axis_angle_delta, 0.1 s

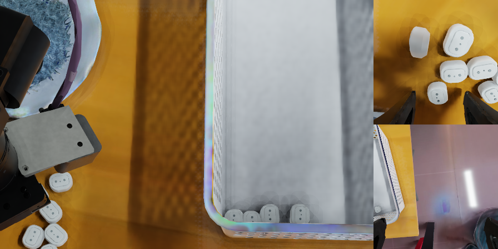R 273 -270 300, 45 1 -89, 2 -100 0, 90. L 166 219 23, -1 2 -100, -68 -73 -1, 44. Camera 25 -6 770, 33 10 -94, 29 -96 0

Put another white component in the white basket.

right position: 0.0 0.0 0.0
left position: 0.0 -0.1 -0.9; rotation: 0.84 0.55 -0.02 0.4; gripper: 4.4
